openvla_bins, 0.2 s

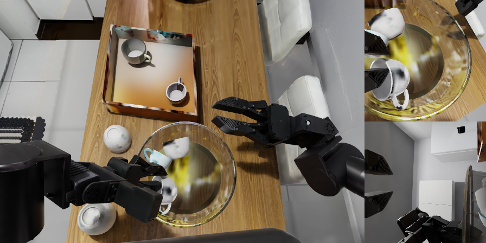R 79 -19 547, -94 -19 -27, -8 92 -38, 27. L -58 141 636, 49 16 86, -30 95 -1, 21. Camera 714, 1 -38 -93

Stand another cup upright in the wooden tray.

128 128 128 128 128 128 68 130 129 132 128 128 128 51
